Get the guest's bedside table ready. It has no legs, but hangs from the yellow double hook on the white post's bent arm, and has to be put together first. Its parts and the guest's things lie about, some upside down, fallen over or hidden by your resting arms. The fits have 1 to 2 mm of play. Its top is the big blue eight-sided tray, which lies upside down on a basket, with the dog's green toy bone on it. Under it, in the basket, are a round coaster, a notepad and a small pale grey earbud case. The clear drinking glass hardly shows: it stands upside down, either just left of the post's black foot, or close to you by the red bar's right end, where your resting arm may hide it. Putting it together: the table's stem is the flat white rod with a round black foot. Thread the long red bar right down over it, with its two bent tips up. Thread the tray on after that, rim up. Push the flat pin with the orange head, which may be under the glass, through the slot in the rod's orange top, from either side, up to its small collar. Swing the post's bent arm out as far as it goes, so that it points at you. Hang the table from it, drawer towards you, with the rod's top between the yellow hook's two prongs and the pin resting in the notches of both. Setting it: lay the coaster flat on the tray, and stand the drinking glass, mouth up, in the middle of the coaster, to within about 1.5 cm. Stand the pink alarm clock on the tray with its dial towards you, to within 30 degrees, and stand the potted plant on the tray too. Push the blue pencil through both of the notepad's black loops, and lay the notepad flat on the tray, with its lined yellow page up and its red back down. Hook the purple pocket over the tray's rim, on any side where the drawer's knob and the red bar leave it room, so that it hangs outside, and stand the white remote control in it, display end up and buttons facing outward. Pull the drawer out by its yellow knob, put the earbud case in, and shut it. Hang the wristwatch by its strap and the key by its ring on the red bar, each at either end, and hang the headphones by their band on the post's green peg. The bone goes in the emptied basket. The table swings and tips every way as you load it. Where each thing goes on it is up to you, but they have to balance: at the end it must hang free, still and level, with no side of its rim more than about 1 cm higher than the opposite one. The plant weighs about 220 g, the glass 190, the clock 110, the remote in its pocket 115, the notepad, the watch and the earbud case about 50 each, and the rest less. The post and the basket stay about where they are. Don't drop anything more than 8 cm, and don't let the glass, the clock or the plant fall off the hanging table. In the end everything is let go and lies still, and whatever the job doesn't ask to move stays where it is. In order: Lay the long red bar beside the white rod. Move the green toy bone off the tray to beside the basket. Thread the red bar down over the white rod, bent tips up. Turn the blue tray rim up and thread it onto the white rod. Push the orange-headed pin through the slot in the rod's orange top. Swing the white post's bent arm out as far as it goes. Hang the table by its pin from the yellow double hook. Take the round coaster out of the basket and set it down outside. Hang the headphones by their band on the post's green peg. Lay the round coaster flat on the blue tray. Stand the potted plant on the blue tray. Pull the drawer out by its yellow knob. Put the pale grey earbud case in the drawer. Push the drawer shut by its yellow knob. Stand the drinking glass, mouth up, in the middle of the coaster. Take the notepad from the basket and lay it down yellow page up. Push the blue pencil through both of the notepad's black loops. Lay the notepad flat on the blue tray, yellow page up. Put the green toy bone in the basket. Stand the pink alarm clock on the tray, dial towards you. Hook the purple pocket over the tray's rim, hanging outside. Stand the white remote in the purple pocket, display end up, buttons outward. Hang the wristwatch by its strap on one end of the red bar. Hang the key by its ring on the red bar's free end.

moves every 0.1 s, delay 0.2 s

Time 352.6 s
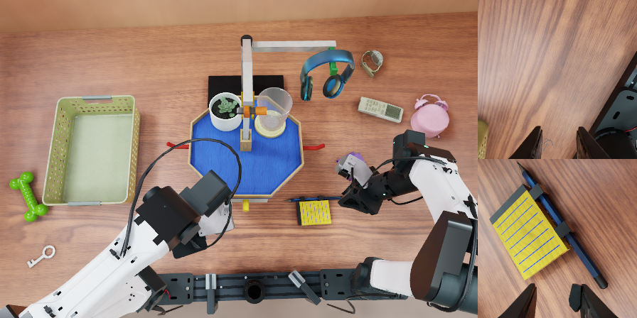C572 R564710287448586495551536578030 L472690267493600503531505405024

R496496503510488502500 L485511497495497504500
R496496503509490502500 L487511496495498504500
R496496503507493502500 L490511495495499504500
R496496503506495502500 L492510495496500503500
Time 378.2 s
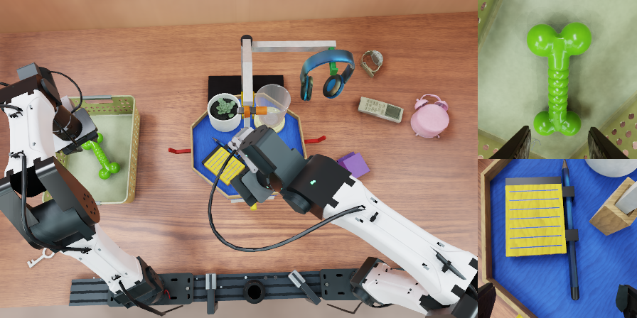C572 R509678298466587536575501567084 L406700323500600501584499555039

R537499503503508501500
R544502504504510501500
R532497504504508502500
R531497505505508502500
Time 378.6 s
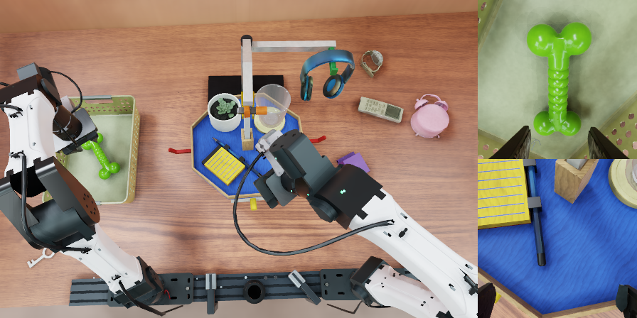C572 R523679298470586541581500559084 L406700323500600501584499555039

R535499507505510502500
R542502508505512501500
R530498507505508501500
R530499508505508501500
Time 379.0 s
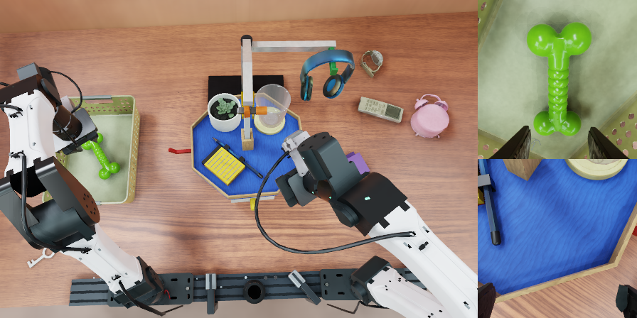C572 R533681299474585545586499551084 L406700323500600501584499555039

R534501509505510502500
R541503509505512502500
R529500507505508502500
R528500507505508501510
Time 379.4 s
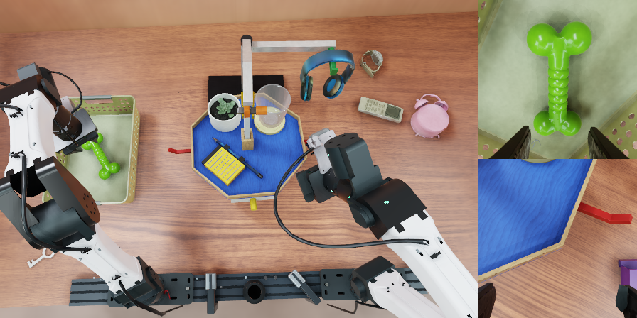C572 R545683301480584551592498539084 L406700323500600501584499555039

R531501508505509502510
R539503509505511502505
R528501507504507502500
R527501507505507501500
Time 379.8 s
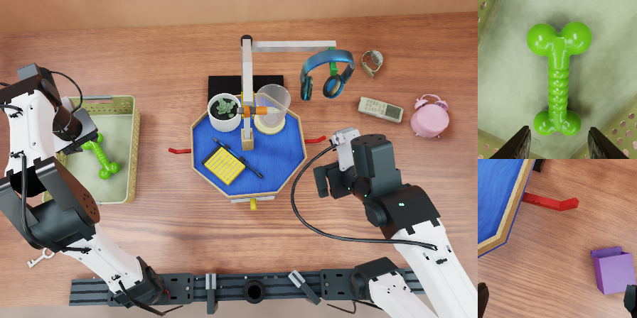C572 R559686304489582556597497525093 L406701323500600501584499555039

R530502508505508501500
R538504508505511501500
R527501506504507501500
R526502507504507501500
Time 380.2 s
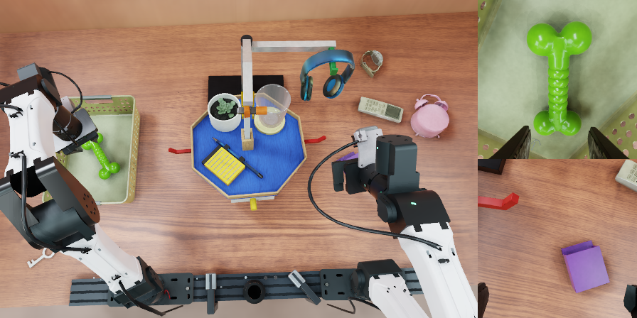C572 R568688306495580559599496514093 L406701323500600501584499555039

R531503510505508502500
R538506510504511502500
R527504506503507501500
R526503507503506501500
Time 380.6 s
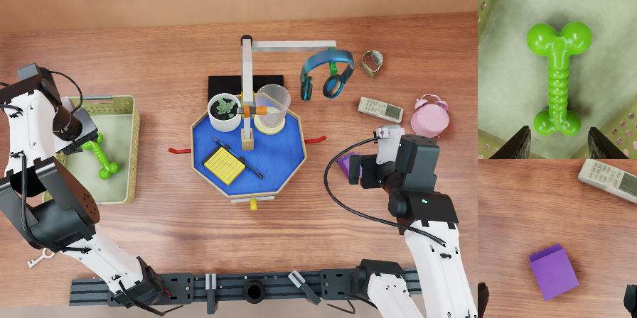C572 R581691309503578563600496499093 L406701323500600501584499555039

R531503510504507501500
R538505512504510501500
R527504508503506501500
R527502508503506501500
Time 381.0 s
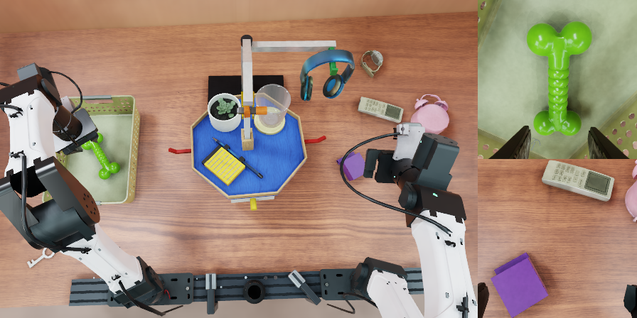C572 R592693312510576564599496489093 L406701323500600501584499555039

R531501511504507501500
R538501514504509501500
R528498512504506501500
R530491516505505500500
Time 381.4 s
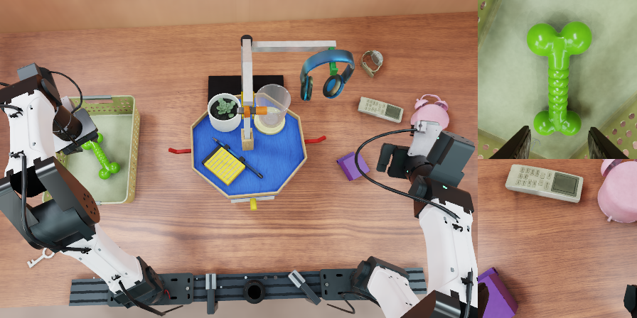C572 R602697314516576563598497479093 L406701323500600501584499555039

R536485523507506499500
R543484527508507499500
R532483521507505499500
R531487523507504499500
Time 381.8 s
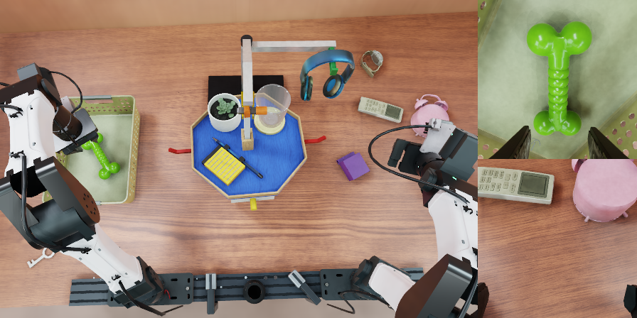C572 R610700317519576561596498472093 L406700323500600501584499555039

R533489527507505498500
R535491528507505499500
R530491523506505499500
R524491521506504499500
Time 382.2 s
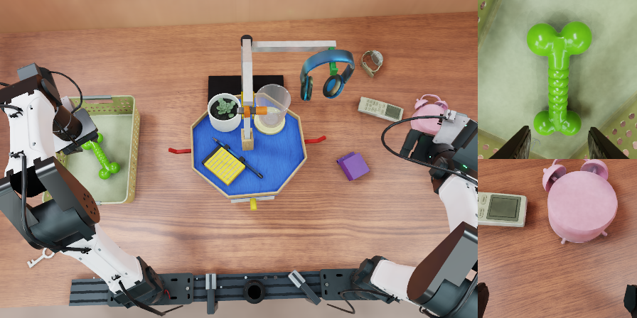C572 R620702324523575562594498467093 L406700323500600501584499555039

R518492521506503499500
R516494519505503499500
R514493517505502499500
R513491516505502499500
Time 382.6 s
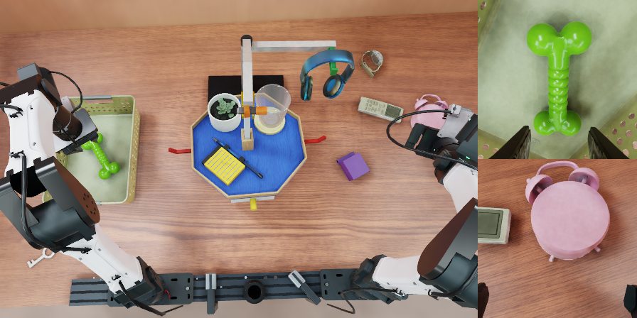C572 R624705328524575562594499465093 L406700323500600501584499555039

R513489516505502498500
R512489516506502498500
R512489516506502498500
R512490515505502499500
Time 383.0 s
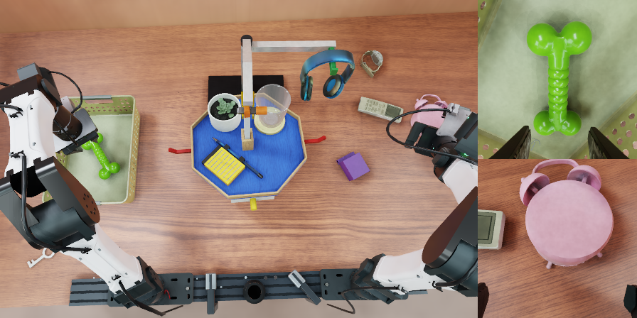C572 R626708330524575562594499465093 L406700323500600501584499555039

R511488513504502499500
R511485513505502499500
R511483512505502498500
R510484510505502498500
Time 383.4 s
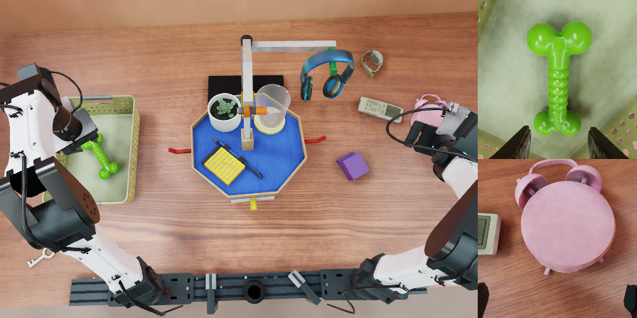C572 R626709331524575562594499465093 L406700323500600501584499555039

R510485510505502498500
R510485510505502499500
R507488508504502499500
R504493505
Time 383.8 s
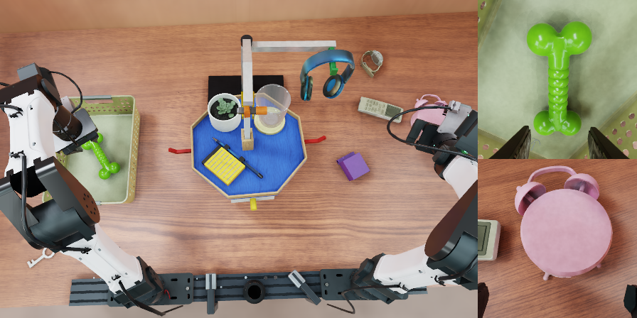C572 R627707333525573564594499465093 L406700323500600501584499555039

R502497501
R501498501
hold
hold
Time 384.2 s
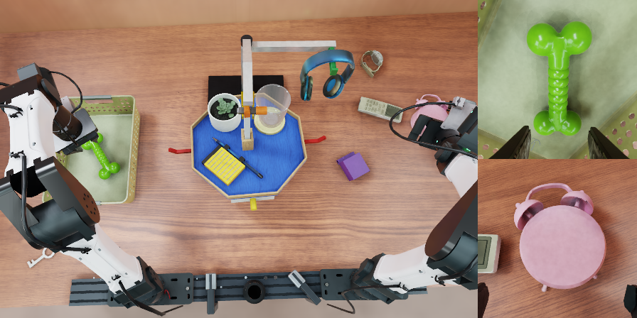C572 R628705334526572565593499464093 L406700323500600501584499555039

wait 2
R502504504
R504507507
R504509508
R502508504
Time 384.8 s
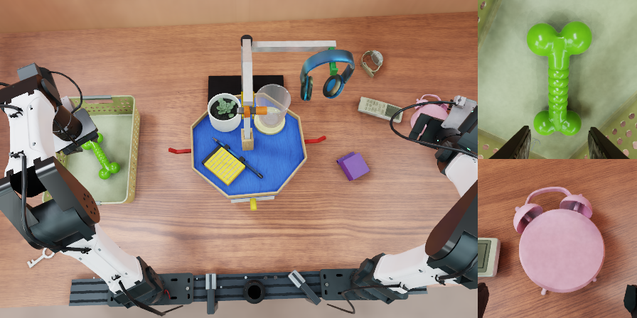C572 R629706335526571565593499463093 L406700323500600501584499555039

R502505504
R502505505
R503506506
R503507506
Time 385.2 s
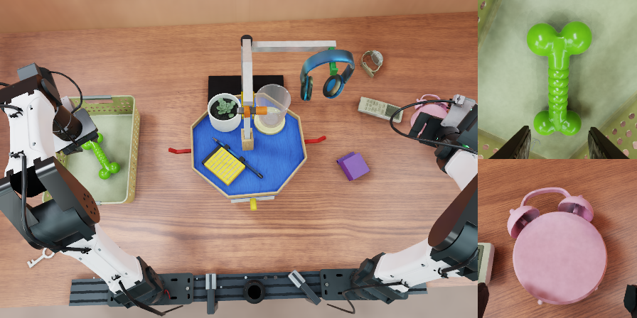C572 R630708337526571565593499463093 L406700323500600501584499555039

R503507505
R502505504
R500503501
hold
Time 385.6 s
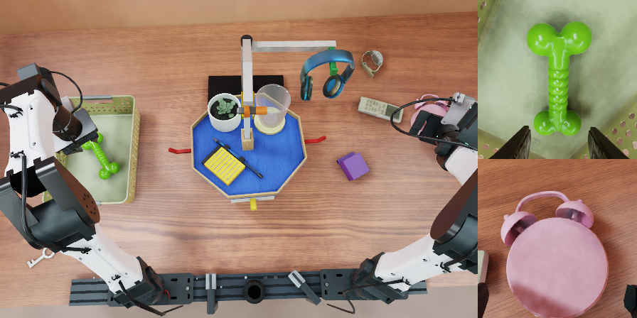C572 R631709339526571565593500463093 L406700323500600501584499555039

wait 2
R500505504
R501508507
R501512509
R500512509
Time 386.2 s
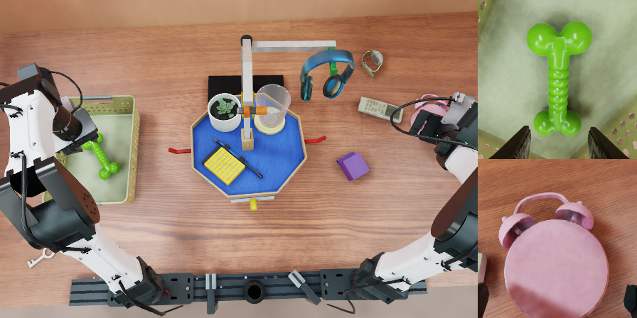C572 R632710339526571565593500463093 L406700323500600501584499555039

R500511509
R500509509
R500506506
R499506505
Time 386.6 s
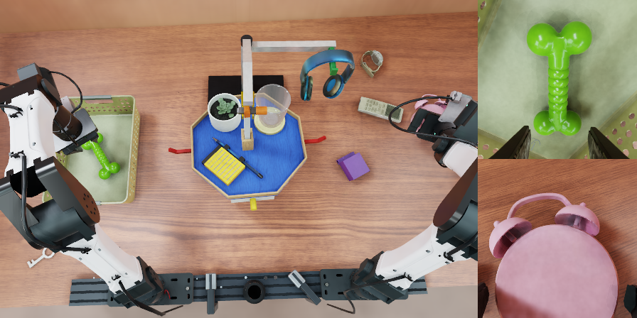C572 R633714342526571565593500463093 L406700323500600501584499555039

R500506506
R500506506
R499507505
R500507506
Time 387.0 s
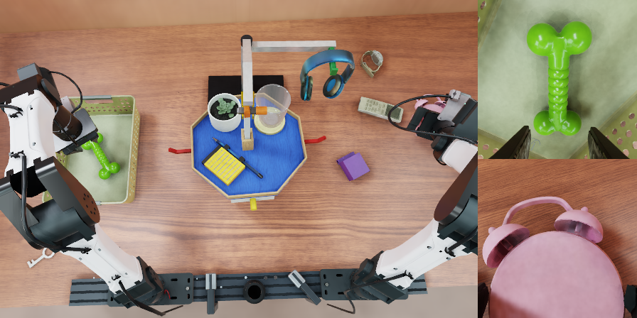C572 R634715344526571565593500463093 L406700323500600501584499555039

R499507506
R499505503
R498503501
R498502501
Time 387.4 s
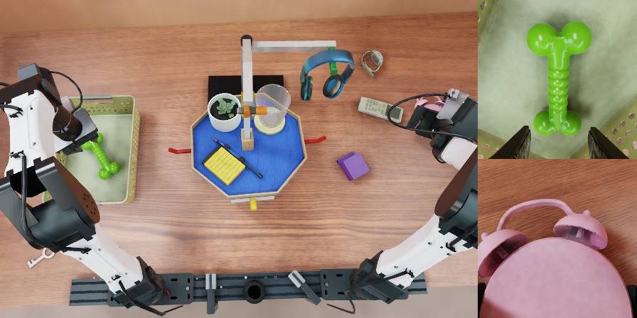C572 R634717345526571565593500463093 L406700323500600501584499555039

R498502501
R498502501
R498502501
hold
hold
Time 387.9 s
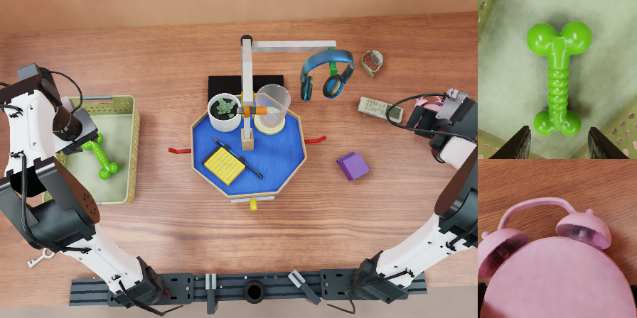C572 R634717346526571565593500463093 L406700323500600501584499555039

hold
hold
R500500500500500500460 L513493505504502498500
R500499500500500500460 L525485509508505496500
R500499500500500500460 L526483509509505495500
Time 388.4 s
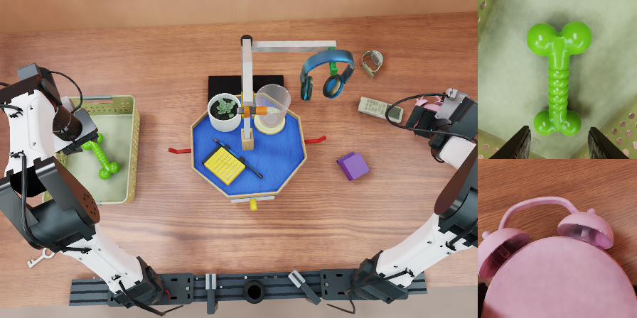C572 R634718346526572565593499463083 L407701323500600501584499555039

R500499500500500500460 L531479512512507494500
R500499500500500500460 L534479513513507492500
L539478513513508491500
R500494500 L542476512514509491500
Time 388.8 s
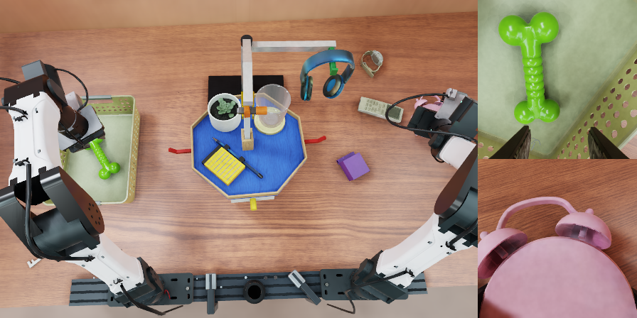C572 R634718346526572565593499463083 L415695324506599509587491549039

R500489500 L542475510514510490500
R500485500 L541475508514510490500
R499473500502499500490 L546472507515511489500
R497462500503499500490 L553469505516513487500
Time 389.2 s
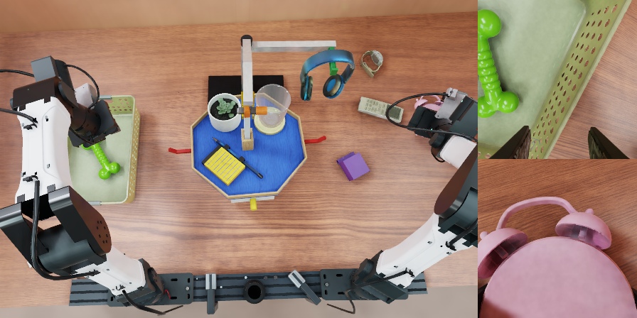C572 R634717346526573564593500463083 L427687327515596522589478539039

R490459501509497502490 L553468502516514487540
R486459504516496504490 L549470499515513487540
R479467502517494507490 L543474498513512488533
R467478491515492511490 L542476496511512488515
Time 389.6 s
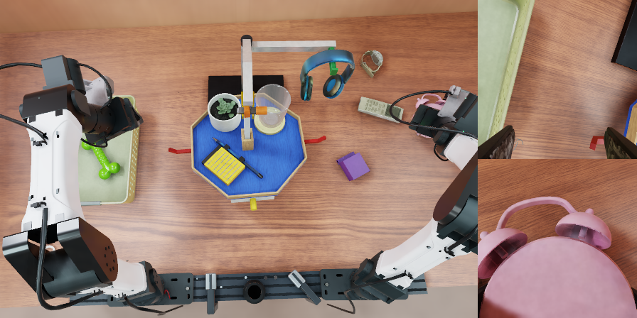C572 R633710346525570567593502464083 L442678327528590534590463522078

R460483484513491513490 L542475494511513488507
R460481484513491513490 L539476493511512489500
R459475484514490513490 L538475491512512489500
R457473482514489513490 L538476489511512489500
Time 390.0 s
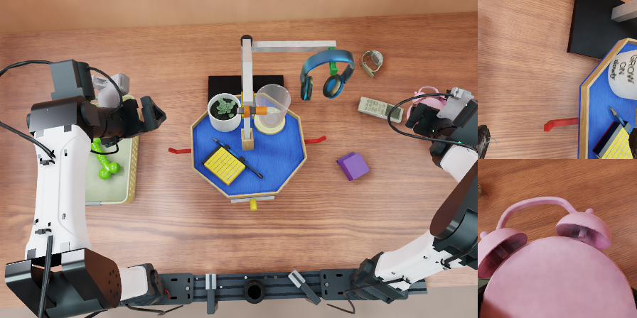C572 R624705344515562577594515470083 L454671324541582540588453507092

R455474480513489514490 L538476488510513489500
R454474480512488514490 L536477486510513489500
R453474479511488514490 L534478484510513489500
R451474479511487514490 L533478482509514489500
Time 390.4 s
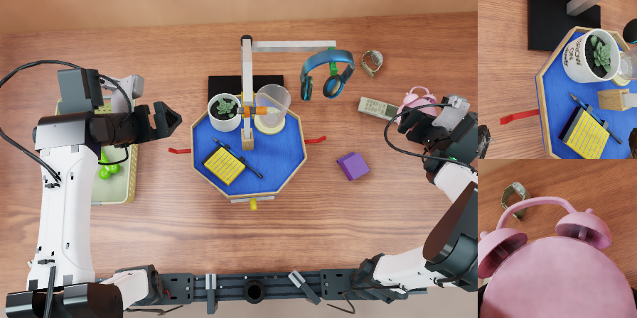C572 R613698340502552585594529480083 L464664320552574543583445492092

R461480484509489511490 L525483488507511491500
R461482483508489511490 L524483487507511491500
R459482480507489512490 L524484484507512491500
R453479476508487513490 L527480480508513490500
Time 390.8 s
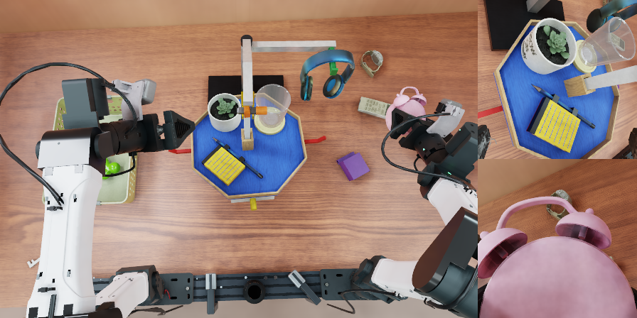C572 R603691336490544589591540491083 L472658315562566542577440479092

R463481481507489510490 L522483485507511492500
R462483481506488511490 L522484484507512491500
R459483479505487512490 L522484482508513491500
R454481476505486513490 L524482478509514490500
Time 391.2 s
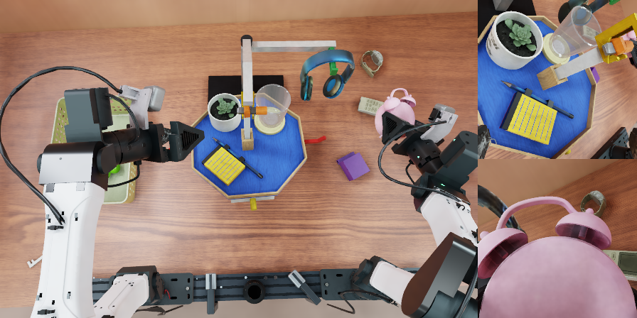C572 R593685332479536591587549501083 L478653309571558540571437468092

R464485480504488510490 L519484483507511492500
R464487479503488511490 L518485482507512492500
R461489477502487512490 L518486480507513491500
R454485474502485514490 L520484476508515490500
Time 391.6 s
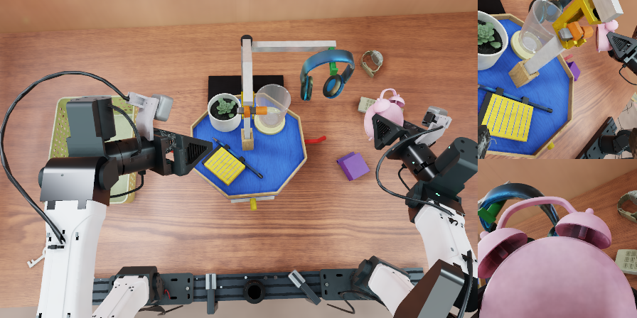C572 R584678328467528590582556513083 L483649303578551537562435456092

R465489479502488511490 L516486482506512492500
R466490478501488511490 L514486482507512492500
R464490477500487511490 L512487481507513491500
R458485474501484512490 L513485476508515490500
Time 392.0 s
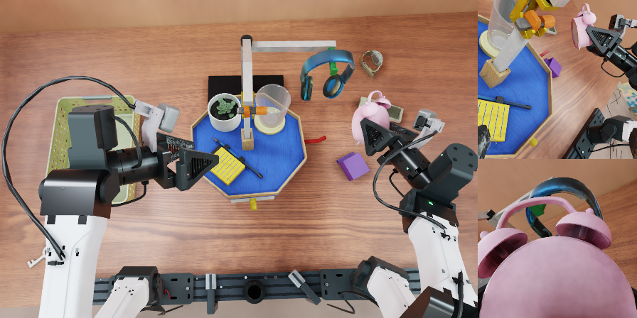C572 R573673323456521587574563523083 L487646297585543531553435446092

R468491479500488510490 L510488482506512492500
R469493478499487510490 L507488483507511491500
R466492477498486511490 L504488483508511489500
R460487474499484512490 L502486480510512488500
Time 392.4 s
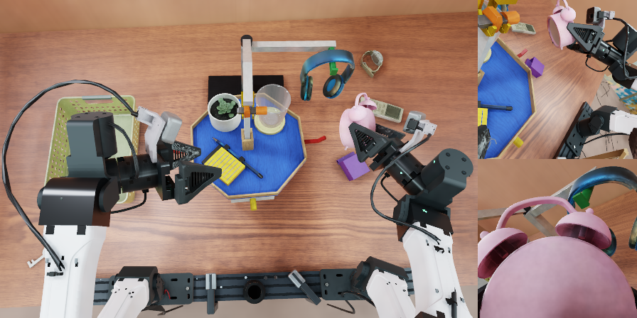C572 R564667319444514582565569532083 L489642291590535525543436436092

R458486472499484512490 L509487486510510489500
R459487472497484512490 L517489492510508490500
R462489473496484512490 L521493493504506491500
R463489474496484511490 L515498492493504493500
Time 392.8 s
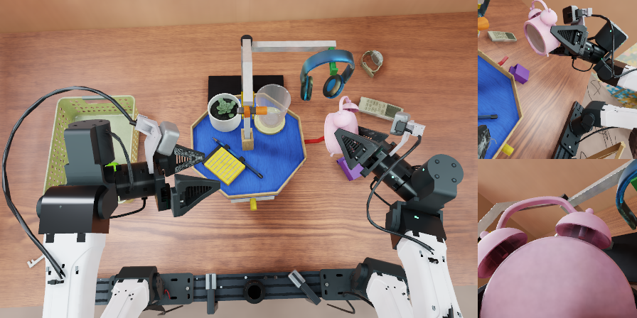C572 R551660313431506572551574543083 L491639288595524521531446422092

R463490475495483511490 L507501496489502495500
R464490475494484510490 L503501499491501497500
R465490475493484509490 L503500500495501498500
R466487476495484509490 L503500500496502498500
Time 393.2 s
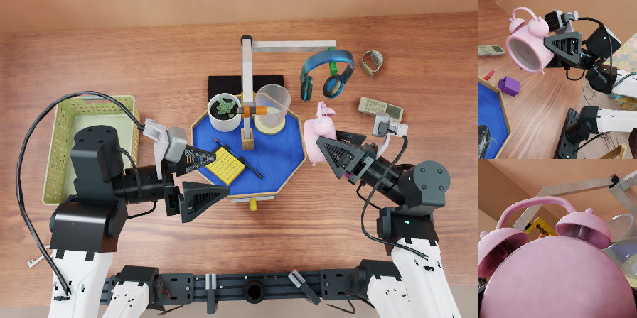C572 R538653307419498559535579550083 L494638286596520519527443422092

R467483478497485509490 L502501500497502499500
R467482479496485508490
R469482482495486507490
R473478485497489506490
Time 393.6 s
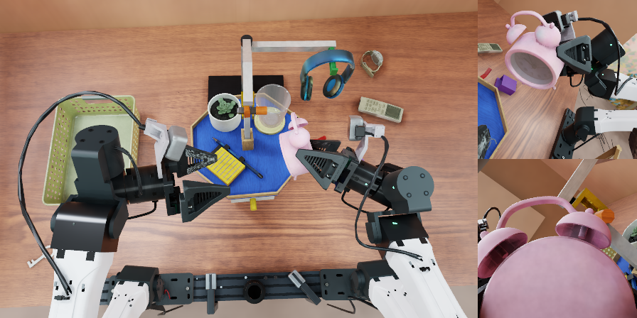C572 R526649299409494541518584551083 L495638285596519518526441423092

R481480490499493505490
R486482492499495505490
R488485494500496504490
R489485494500496503490
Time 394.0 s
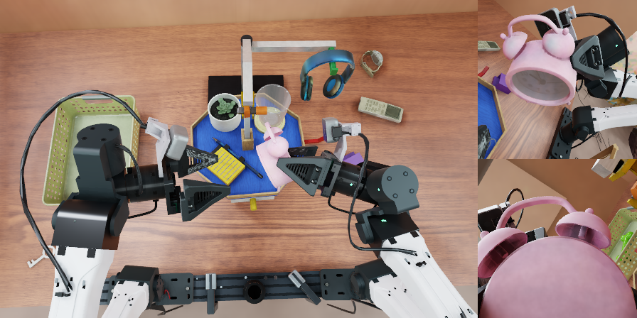C572 R517645294405491530507587549083 L495638285597519517525440424092

R491486495501497503490
R493487496502498503490
R494488497501498503490
R495489497501499502490
